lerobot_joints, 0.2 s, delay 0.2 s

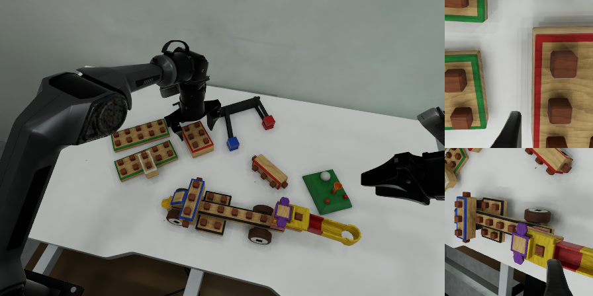R joints -14 95 -51 47 63 -45, 289 -234 225, 14 63 -76, 9 -78 -62, 41. L joints -16 146 -115 1 63 -57, 464 146 58, -1 0 -100, 61 -79 -1, 77. Camera 21 -22 643, 56 12 -82, 21 -98 0
{"right_j1.pos": -14.0, "right_j2.pos": 94.6, "right_j3.pos": -51.4, "right_j4.pos": 47.2, "right_j5.pos": 63.3, "right_j6.pos": -45.2, "right_grip.pos": 41, "left_j1.pos": -16.1, "left_j2.pos": 145.6, "left_j3.pos": -114.6, "left_j4.pos": 1.3, "left_j5.pos": 63.5, "left_j6.pos": -56.5, "left_grip.pos": 78}

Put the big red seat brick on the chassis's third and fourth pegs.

{"right_j1.pos": -14.0, "right_j2.pos": 94.6, "right_j3.pos": -51.4, "right_j4.pos": 47.2, "right_j5.pos": 63.3, "right_j6.pos": -45.2, "right_grip.pos": 42, "left_j1.pos": -16.1, "left_j2.pos": 147.3, "left_j3.pos": -113.6, "left_j4.pos": 1.3, "left_j5.pos": 60.0, "left_j6.pos": -56.4, "left_grip.pos": 79}
